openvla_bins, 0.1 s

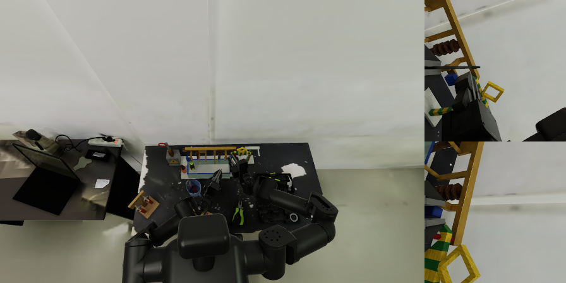R 115 97 1148, -33 -62 72, 94 -31 16, 15. L 37 174 1090, 40 -69 60, 88 47 -5, 3. Camera 1300, 0 -47 -89

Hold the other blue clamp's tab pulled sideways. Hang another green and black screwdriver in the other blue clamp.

128 128 128 128 128 128 0 135 119 134 123 132 122 0
